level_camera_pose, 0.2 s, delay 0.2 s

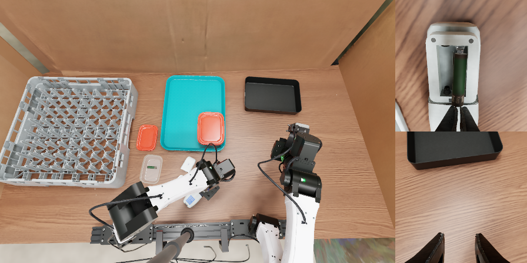R 300 710 243, 20 70 69, 97 -2 -26, 21. L 14 893 107, -5 100 -4, 71 1 -70, 5. Camera 945, -1 93 37, 100 1 0
R575678311520570569597498474021 L503723277495600496571501430005

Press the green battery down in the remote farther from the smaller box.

R575678311520570569597498474022 L503725277493600495571501430004
